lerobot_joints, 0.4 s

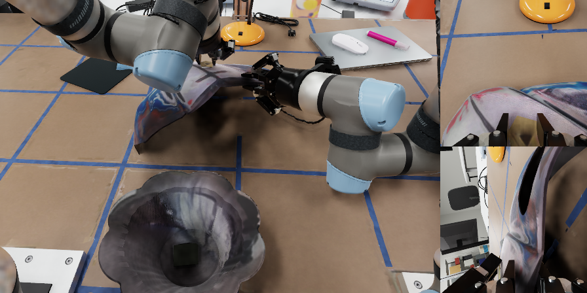R joints 99 -45 134 -245 -57 84, 507 -15 87, 67 66 -34, -33 -15 -93, 22. L joints -111 -112 -121 -2 101 -15, 564 84 103, 61 0 -80, -3 -100 -3, 30. Camera -68 11 481, 68 5 -73, 6 -100 -1
{"right_j1.pos": 98.8, "right_j2.pos": -45.4, "right_j3.pos": 133.9, "right_j4.pos": -245.5, "right_j5.pos": -56.7, "right_j6.pos": 84.0, "right_grip.pos": 25, "left_j1.pos": -110.5, "left_j2.pos": -112.1, "left_j3.pos": -121.2, "left_j4.pos": -1.6, "left_j5.pos": 101.4, "left_j6.pos": -14.6, "left_grip.pos": 35}

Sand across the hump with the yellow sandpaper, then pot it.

{"right_j1.pos": 98.8, "right_j2.pos": -45.4, "right_j3.pos": 133.9, "right_j4.pos": -245.5, "right_j5.pos": -56.7, "right_j6.pos": 84.0, "right_grip.pos": 0, "left_j1.pos": -113.1, "left_j2.pos": -114.6, "left_j3.pos": -114.7, "left_j4.pos": -11.4, "left_j5.pos": 105.5, "left_j6.pos": -16.1, "left_grip.pos": 1}
